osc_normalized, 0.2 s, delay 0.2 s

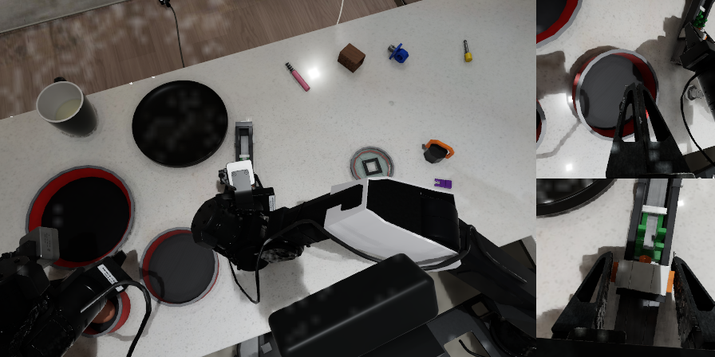R 409 5 36, 79 -21 -58, -28 -96 -3, 42. L 334 226 162, 52 -41 -75, -4 -89 46, 0. Camera 186 51 718, 29 -13 -95, -41 -91 0

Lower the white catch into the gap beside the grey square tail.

[0.011, 0.005, 0.030, 0.018, -0.018, -0.008, -0.25, 0.000, 0.000, 0.000, 0.000, 0.000, 0.000, 1.00]
